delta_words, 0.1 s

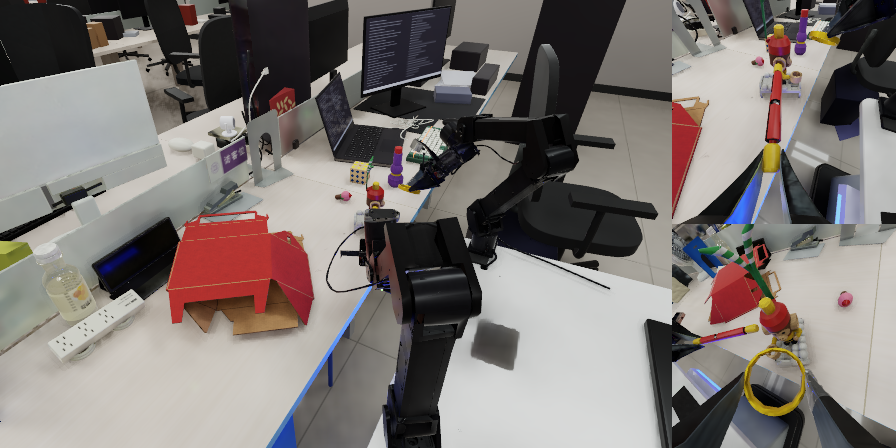R 210 551 931, -80 57 -16, 6 35 94, 63. L 99 590 709, 4 50 87, 100 1 -5, 16. Camera 688, 0 59 81, 100 0 0

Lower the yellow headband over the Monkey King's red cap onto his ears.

R right 5 up 26 near 29 tipnear 5 tipleft 6 close 41 L right 0 close 16
